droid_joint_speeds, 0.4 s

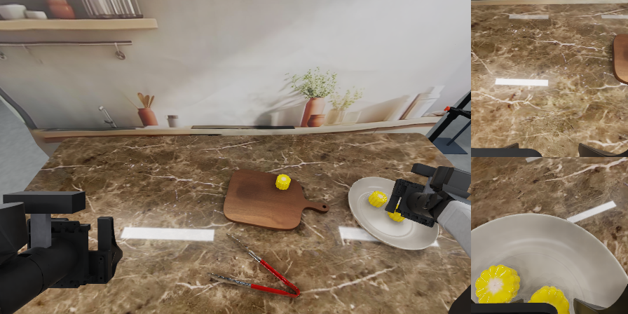R joints -32 133 105 -21 -3 -3, 488 -515 26, 58 -30 -76, -45 -89 0, 61. L joints 8 67 66 -45 5 6, 297 252 204, 70 0 -71, 0 -100 0, 74. Camera 160 -7 625, 69 0 -73, 0 -100 0

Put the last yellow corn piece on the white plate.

[0.07, -0.38, 0.01, -0.28, 0.01, 0.01, 0.00, 0.00, 0.00, 0.00, 0.00, 0.00, 0.00, 0.00]
